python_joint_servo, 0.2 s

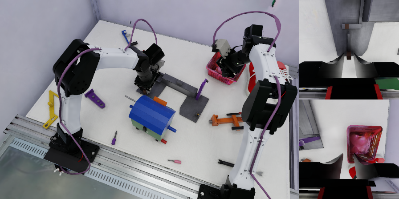R joints 7 133 124 -59 -23 -65, 518 -198 99, 29 43 -86, 95 -27 18, 38. L joints -27 112 76 -37 -4 -14, 350 125 22, 30 -8 -95, -22 -97 2, 32. Camera -153 -67 800, 50 17 -85, 33 -94 1
right.servo_j([0.127, 2.320, 2.170, -1.036, -0.405, -1.126])
right.gripper.move(0.038)
left.servo_j([-0.475, 1.958, 1.333, -0.641, -0.063, -0.251])
left.gripper.move(0.032)

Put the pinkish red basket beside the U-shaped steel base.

right.servo_j([0.134, 2.315, 2.133, -0.991, -0.407, -1.115])
left.servo_j([-0.478, 1.956, 1.339, -0.635, -0.075, -0.253])
